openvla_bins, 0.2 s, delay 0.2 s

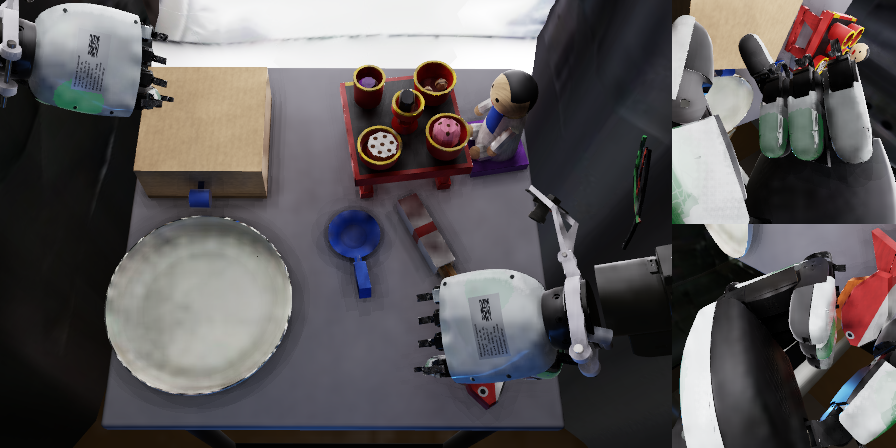R 142 135 657, -2 83 56, 100 3 0, 49, tips 36 107 76, 38 32 83, 11 74 12, 24 73 -4, 37 72 -19. L -226 -138 691, -1 49 87, 100 0 1, 27, tips 50 -100 60, 49 -48 63, 29 -76 1, 46 -71 -7, 57 -73 -27. Camera 702, 0 -41 -91

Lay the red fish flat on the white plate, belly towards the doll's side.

115 126 127 127 127 126 91 128 128 128 128 128 128 128 128 128 128 128 128 128 128 128 128 128 128 128 128 128 85 128 128 128 128 128 128 128 128 128 128 128 128 128 128 128
